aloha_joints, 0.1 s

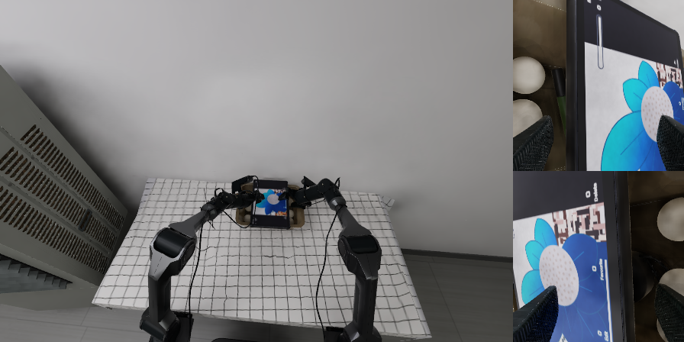R joints 10 129 -108 40 60 -2, 493 -95 111, 18 60 -78, -4 -78 -62, 70. L joints -19 116 -81 -62 23 21, 486 50 117, 53 -52 -67, 0 -79 61, 75. Camera -44 13 936, 65 4 -76, 8 -100 1
[-0.338, 2.031, -1.407, -1.086, 0.395, 0.360, 0.75, 0.166, 2.255, -1.877, 0.702, 1.048, -0.037, 0.70]

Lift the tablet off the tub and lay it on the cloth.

[-0.353, 2.041, -1.402, -1.105, 0.365, 0.373, 0.75, 0.189, 2.262, -1.862, 0.706, 1.010, -0.038, 0.70]
